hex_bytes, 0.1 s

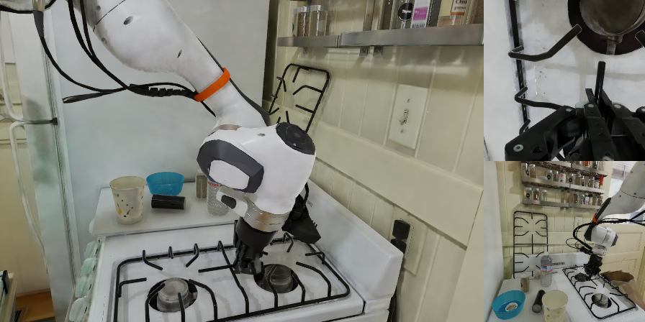R 18 438 595, -21 92 33, 29 38 -88, 8. Camera 460, 2 32 95, 100 -5 0

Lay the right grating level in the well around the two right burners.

8058007FC800800800FFF
